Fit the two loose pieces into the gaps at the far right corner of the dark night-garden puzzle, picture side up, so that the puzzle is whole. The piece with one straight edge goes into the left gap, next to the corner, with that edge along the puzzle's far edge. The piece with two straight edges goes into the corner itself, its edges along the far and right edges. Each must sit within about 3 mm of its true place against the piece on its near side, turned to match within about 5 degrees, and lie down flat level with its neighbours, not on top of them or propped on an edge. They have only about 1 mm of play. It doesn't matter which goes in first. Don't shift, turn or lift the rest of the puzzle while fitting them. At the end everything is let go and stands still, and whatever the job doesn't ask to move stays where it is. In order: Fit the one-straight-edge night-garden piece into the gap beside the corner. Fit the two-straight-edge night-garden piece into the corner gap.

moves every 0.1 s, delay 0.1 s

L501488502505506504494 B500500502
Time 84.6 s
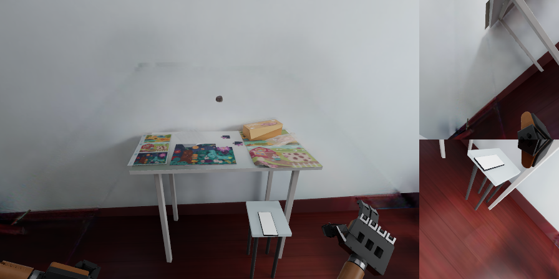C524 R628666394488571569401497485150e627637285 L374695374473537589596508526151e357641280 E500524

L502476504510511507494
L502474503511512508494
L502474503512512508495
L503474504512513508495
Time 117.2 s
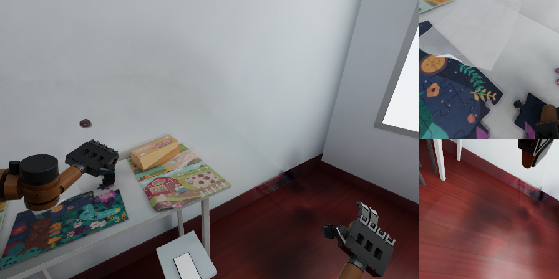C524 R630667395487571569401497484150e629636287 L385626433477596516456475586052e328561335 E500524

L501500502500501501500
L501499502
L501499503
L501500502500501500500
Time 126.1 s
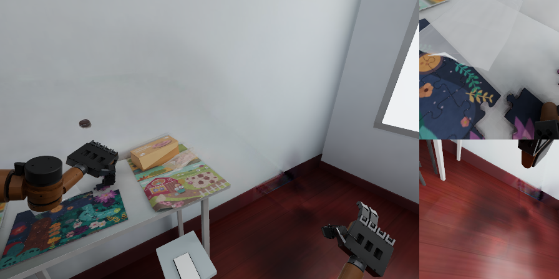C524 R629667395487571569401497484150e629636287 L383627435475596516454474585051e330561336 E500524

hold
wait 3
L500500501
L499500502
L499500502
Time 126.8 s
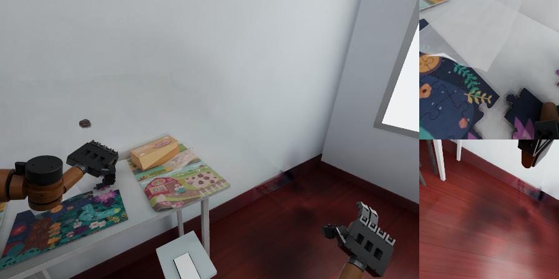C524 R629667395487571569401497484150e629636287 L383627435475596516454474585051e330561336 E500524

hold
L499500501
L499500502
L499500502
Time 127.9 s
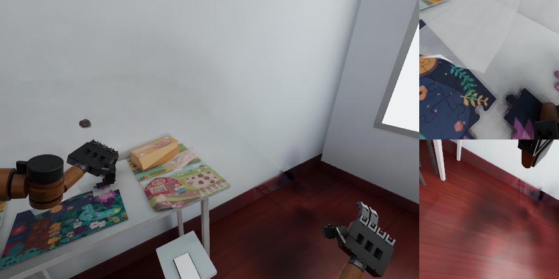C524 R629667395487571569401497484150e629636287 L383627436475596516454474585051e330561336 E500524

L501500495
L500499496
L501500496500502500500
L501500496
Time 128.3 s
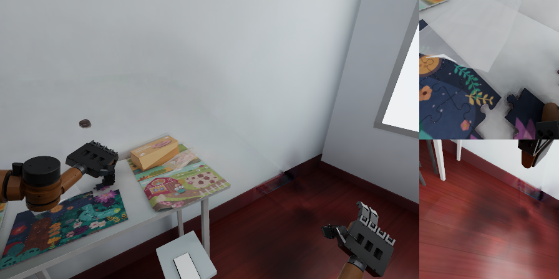C524 R630667395487571569401497484150e629636287 L383627434476596517457474586051e328562335 E500524

L500500496
L501500496500501500500
L501500497
L500500498
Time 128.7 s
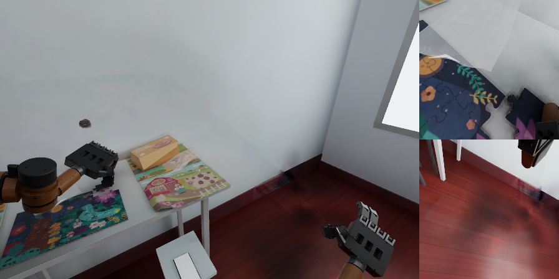C524 R629667395487571569401497484150e629636287 L384627433476596517458474587051e327562334 E500524

L500500498500501500500
L500500498
L500500497
L501500497500501500500
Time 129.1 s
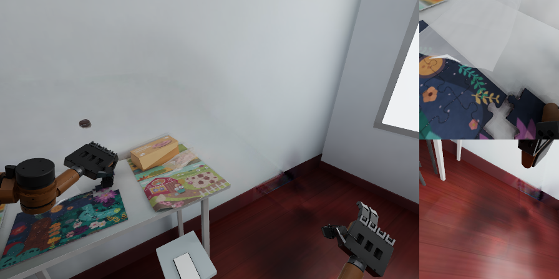C524 R630667395487571569401497484150e629636287 L384627432476596517459474587051e326562333 E500524

L501500498
L500500498
L500500497500501500500
L500500497e494505496
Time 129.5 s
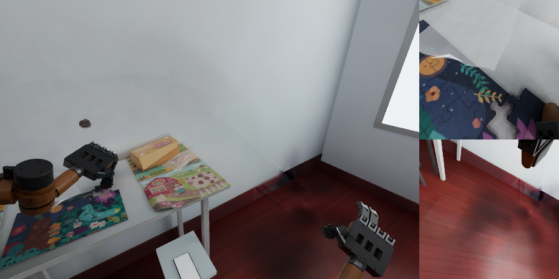C524 R630667395487571569401497484150e629636287 L384627431477596518460474588051e325563333 E500524

L500500498500501500500
L501500498
hold
hold
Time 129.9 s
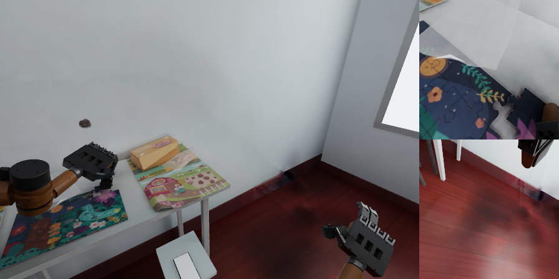C524 R629667395487571569401497484150e629636287 L384627430477596518461474588051e324564332 E500524

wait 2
L500500498
L500500496500501500500
L501500496
L501500497
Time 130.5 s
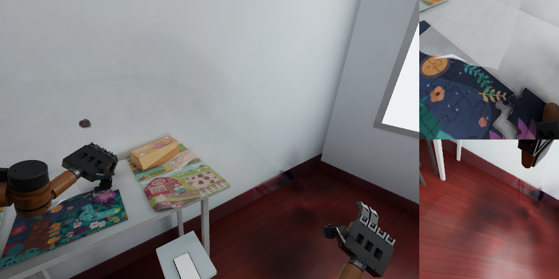C524 R629667395487571569401497484150e629636287 L384627429477596518462474589051e323564331 E500524

L501499497500501501500
L501499497
L500500497
L500500497
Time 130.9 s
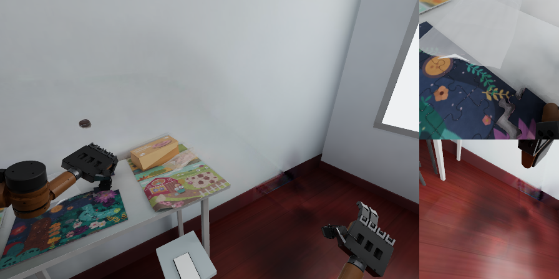C524 R630667395487571569401497484150e629636287 L385627428476595519463473589051e322565330 E500524

L501500497499501499500
L501500498
L500500498
L500500498
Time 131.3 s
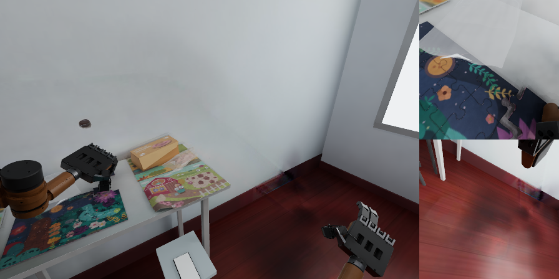C524 R630667395487571569401497484150e629636287 L385627427477596518464474590051e320567329 E500524

L500500497500501500500
L501500497
L500500498
L500500498
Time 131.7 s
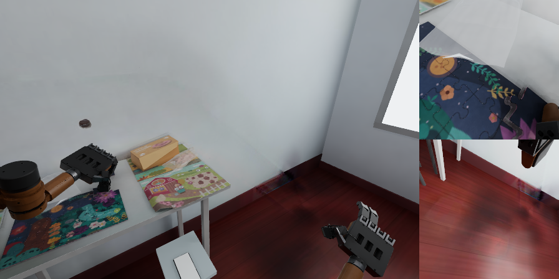C524 R630667395487571569401497484150e629636287 L385627426477596519464474590051e319570327 E500524

L501500497
L501500498
hold
hold
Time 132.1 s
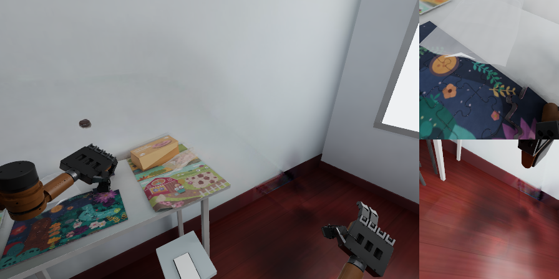C524 R630667395487571569401497484150e629636287 L385627425477596518464474590051e318572326 E500524

hold
L500500499
hold
L500500498
L500500498
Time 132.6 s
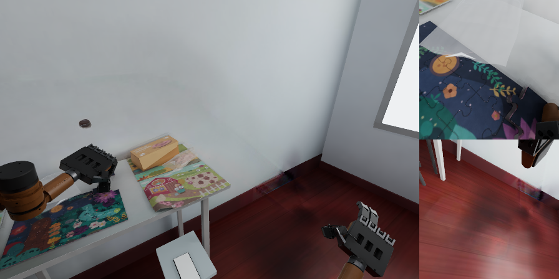C524 R630667395487571569401497484150e629636287 L385627425477596519464474590051e318572326 E500524

hold
hold
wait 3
L500500499
hold
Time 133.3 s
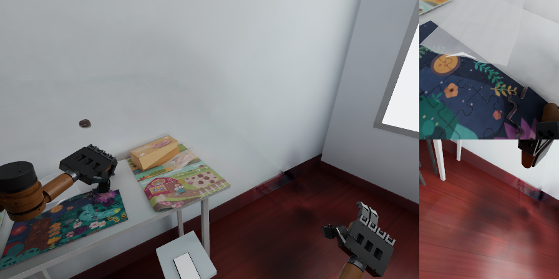C524 R630667395487571569401497484150e629636287 L385627425477596519464474590051e318573326 E500524

hold
hold
hold
L500498500
L500496500
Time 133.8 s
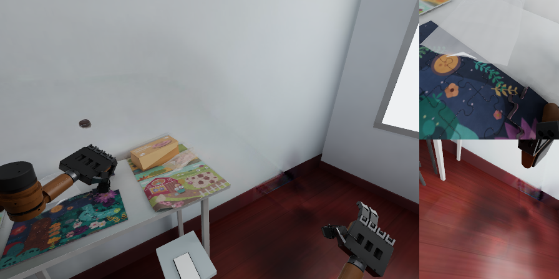C524 R630667395487571569401497484150e629636287 L385627425477596518464474590051e318573326 E500524

L500495500
L501494500
L501496500
hold
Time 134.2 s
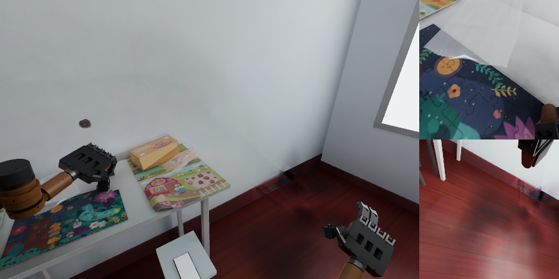C524 R630667395487571569401497484150e629636287 L385626425477596518464474590051e317574325 E500524

hold
hold
L499499506
L499499512
L499499514
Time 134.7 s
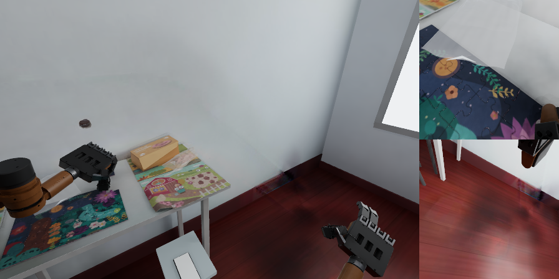C524 R629667395487571569401497484150e629636287 L385625426477596518464474590051e318573326 E500524

L499499514500499500500e509485511
L499499513e511481513
L499497512
L499498512500499501500
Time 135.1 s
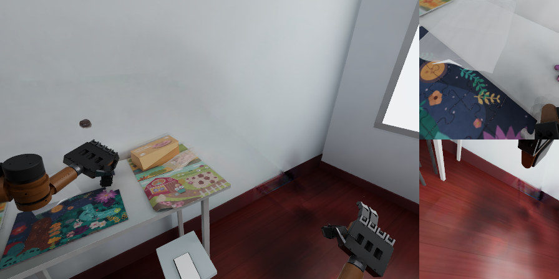C524 R630667395487571569401497484150e629636287 L385625432477596518464475590051e321568329 E500524

L499499513
L499499513500499500500e511487510
L499499513e512486510
L499497512
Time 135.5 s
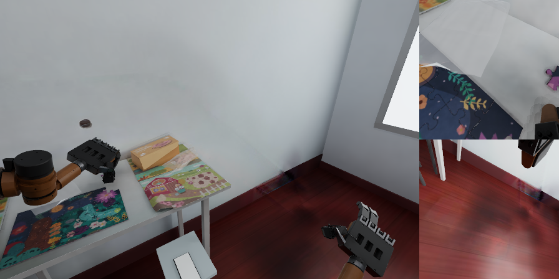C524 R629667395487571569401497484150e629636287 L385625438477596517462475589051e325565333 E500524

L499499510500499500500
L499499508
L500499507
L500499507e508493505
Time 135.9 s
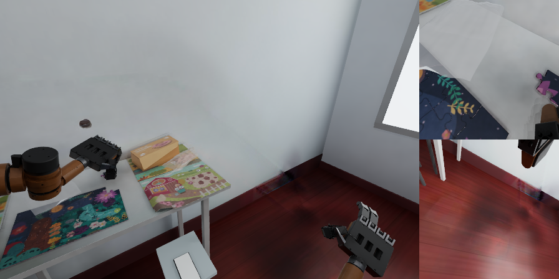C524 R629667395487571569401497484150e629636287 L384624442477596518461474589052e328563335 E500524

L499500507500499500500e508492506
L499499507
L500499505
L500499505
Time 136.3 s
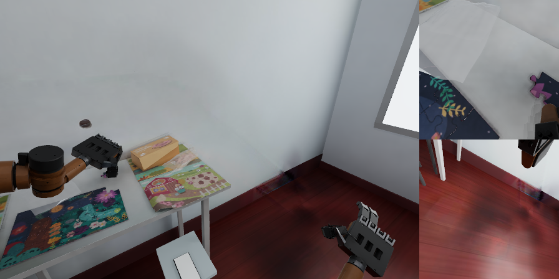C524 R629667395487571569401497484150e629636287 L384624445477596517461474588052e330561336 E500524

L499500505
L499500504
L500500503
L500500503500499500500
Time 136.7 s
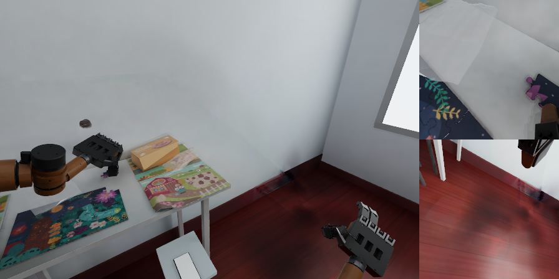C524 R629667395487571569401497484150e629636287 L384624446477596517461474588052e331561337 E500524

L500499503
L500499503
L500500502
L500500502
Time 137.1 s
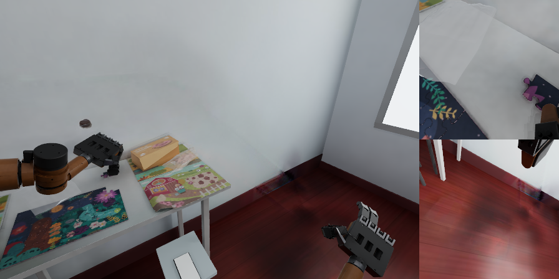C524 R629667395487571569401497484150e629636287 L384624448477596517460474588052e332561338 E500524

L500499502
L499499502
L499500503
L500500503e505495503
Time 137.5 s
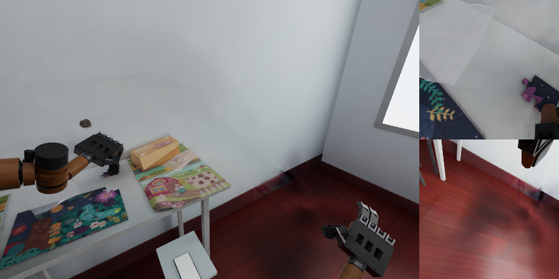C524 R629667395487571569401497484150e629636287 L384624449477596517460474588051e333560338 E500524

L500500502e505495503
L500499502
L500499502
L500499502
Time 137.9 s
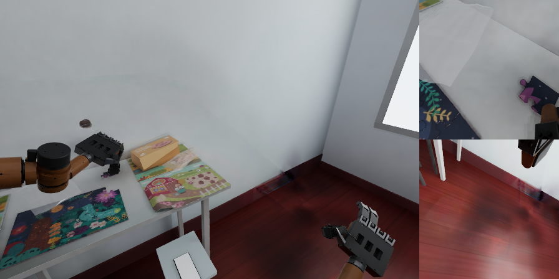C524 R629667395487571569401497484150e629636287 L384624450477596517460474588051e334559339 E500524

hold
hold
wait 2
L497502499499498498492
L494503498499497496492
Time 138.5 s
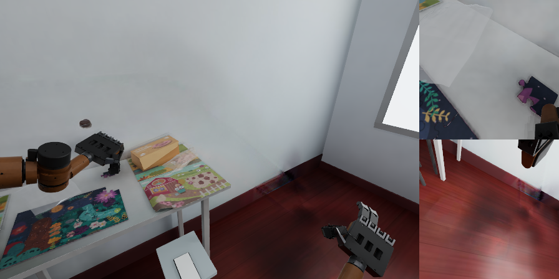C524 R629667395487571569401497484150e629636287 L384624450477596517459475588048e334559339 E500524

L495503498499497496500
L495503498499498496494
L495502498499498496493
L495502498498498497500
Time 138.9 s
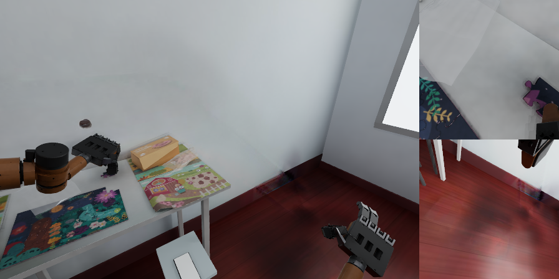C524 R629667395487571569401497484150e629636287 L381625449482597514454479586037e333560338 E500524

L497502498499498497500
L496501499499498497493
L497502499499499497493
L497501499
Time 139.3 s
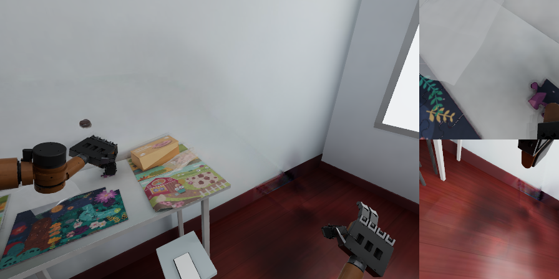C524 R629667395487571569401497484150e629636287 L380626448487598512451483586030e331561337 E500524

L497501499499499498500
L498500499
L498500499499499498500
L498501499
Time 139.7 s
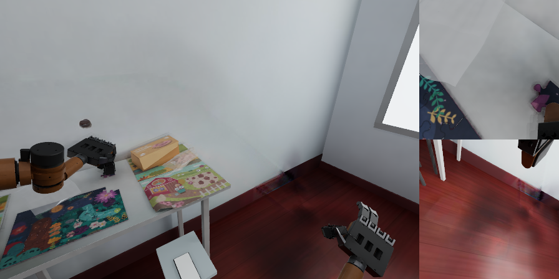C524 R629667395487571569401497484150e629636287 L379627448489599510450486585030e330561337 E500524

L499501500
L500501500
L500502500
L500502500
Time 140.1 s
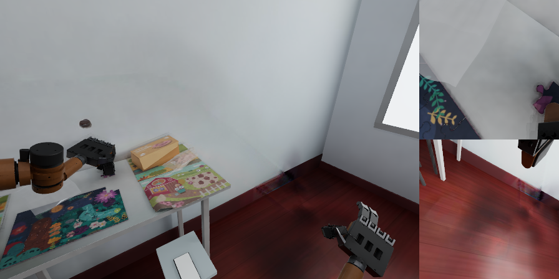C524 R629667395487571569401497484150e629636287 L378628448490599510449486585030e330562336 E500524

L500502500
hold
L500501500
L500501500
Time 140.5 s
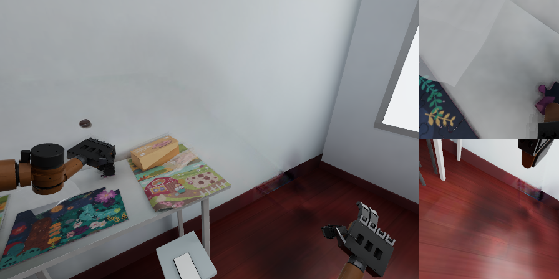C524 R629667395487571569401497484150e629636287 L378629448490599510449486585030e330562337 E500524

L500502500
hold
L500501500
hold
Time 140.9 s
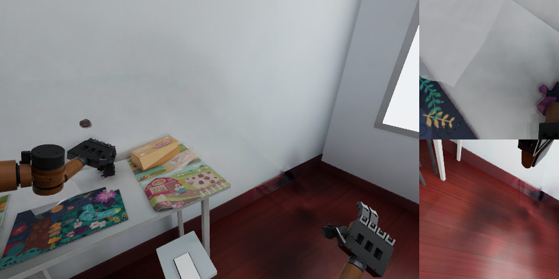C524 R629667395487571569401497484150e629636287 L378629448490599510449486585029e330562337 E500524

hold
hold
hold
hold
L500499500
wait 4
L500500500
L500501500
hold
hold
hold
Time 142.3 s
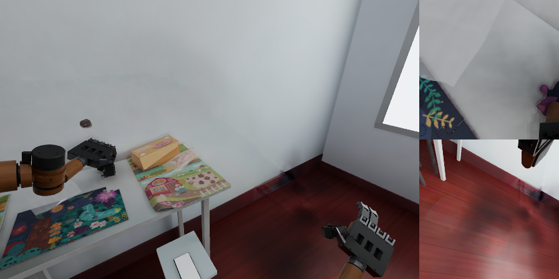C524 R629667395487571569401497484150e629636287 L378629448490599510449486585029e331562337 E500524

hold
L499499500
L499498500
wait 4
L501500500
L500501500
hold
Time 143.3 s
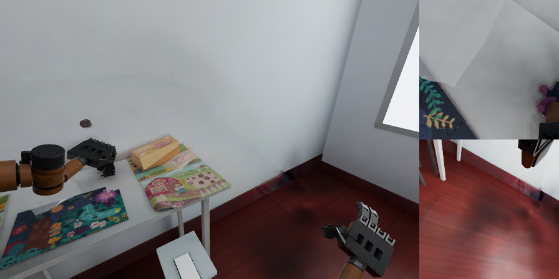C524 R629667395487571569401497484150e629636287 L378629448490599510449486585030e330562337 E500524

hold
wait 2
L505500497
L510500493
L512500491
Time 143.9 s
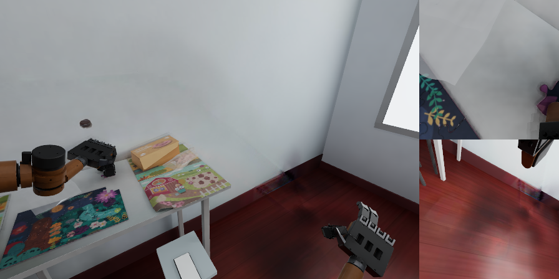C524 R629667395487571569401497484150e629636287 L379629447490599510449486585029e331562337 E500524

L509500494
L509500494
L510500491
L511500490
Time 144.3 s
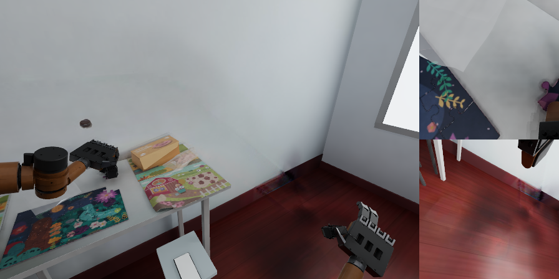C524 R629667395487571569401497484150e629636287 L383629444490599510449486585029e332562338 E500524

L508500493e506493504
L508500493e506493504
L508500491
L508500491
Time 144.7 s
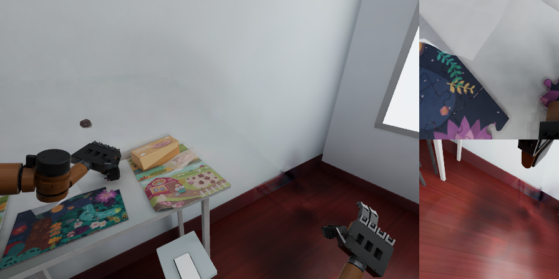C524 R629667395487571569401497484150e629636287 L387629440490599510449486585030e333560338 E500524

L507500492
L507499493
L506499493
L505500493
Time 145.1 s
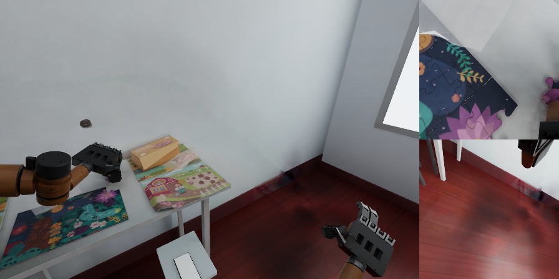C524 R629667395487571569401497484150e629636287 L390629437490599510449486585030e334560339 E500524

L504500494
L504500495
L504500495e505495503
L503500496e505495503
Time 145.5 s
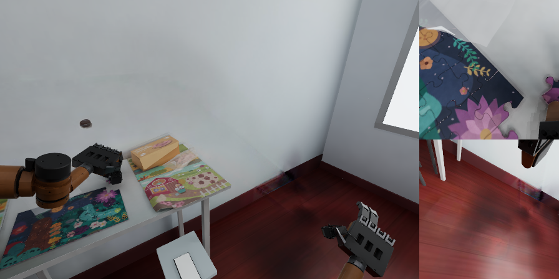C524 R629667395487571569401497484150e629636287 L391629434490599510449486585030e334560339 E500524

L503499497
L502499496
L502500496
L502500497
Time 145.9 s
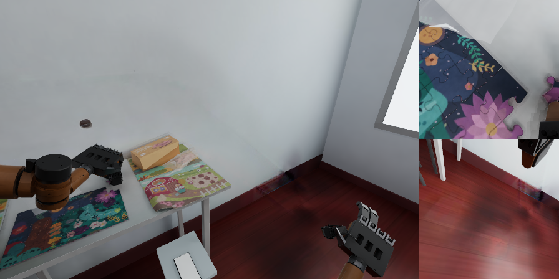C524 R629667395487571569401497484150e629636287 L392629433490599510449486585030e335558339 E500524

L502500497
L502500497
L502500498
L502499498
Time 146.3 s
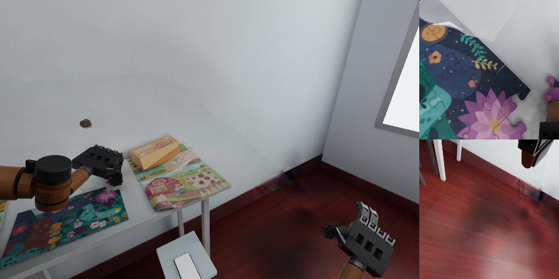C524 R629667395487571569401497484150e629636287 L393629431490599510449486585030e335558340 E500524

L502499498
L501500498
L501500498
L501500498
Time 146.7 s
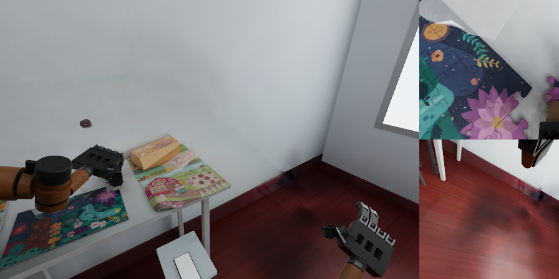C524 R629667395487571569401497484150e629636287 L393629431490599510449486585030e335558340 E500524

L502500498
L502500498
L501500497
L501499497
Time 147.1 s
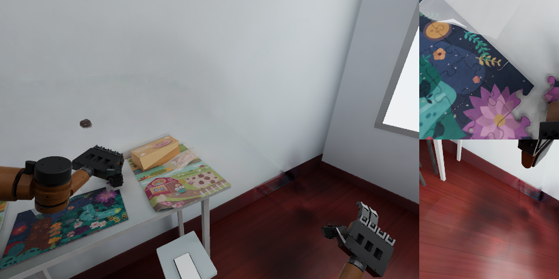C524 R629667395487571569401497484150e629636287 L394630430490599510449486585030e336558340 E500524

L501499498e505496502
Le505496502
hold
hold
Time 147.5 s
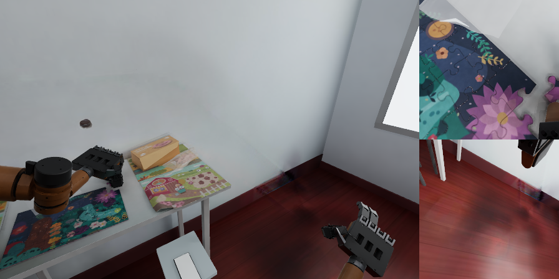C524 R629667395487571569401497484150e629636287 L394629429490599510449486585030e336557340 E500524

hold
L500495500
L500490501501500501500
L500491503502501503506
L500495504502502504506
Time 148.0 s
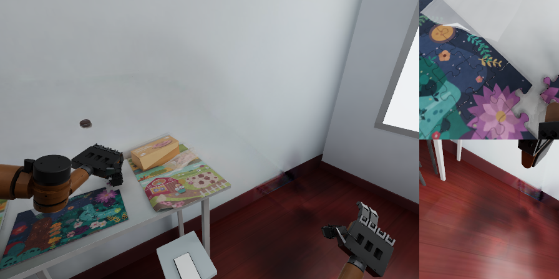C524 R629667395487571569401497484150e629636287 L394627429489599511450485585032e336556340 E500524

L500497507501502504506
L499498509501502504500
L499498507501501503500
L499499506501501503505
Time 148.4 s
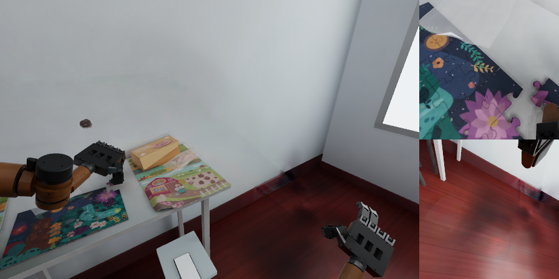C524 R629667395487571569401497484150e629636287 L394626432484598513453480586041e337555340 E500524

L500499507501501502505
L500499507501501502500e499504500
L499499506e498505499
L499500505500501501500
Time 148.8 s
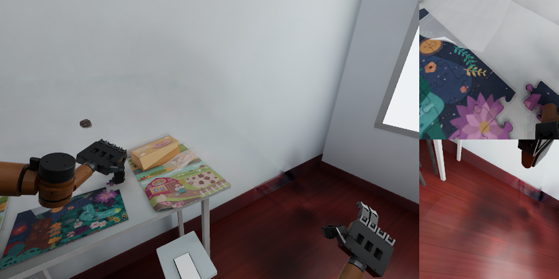C524 R629667395487571569401497484150e629636287 L394626435480597515455478587046e338556341 E500524

L500499504
L499499504500500501505
L499500504501500501505
L500500504
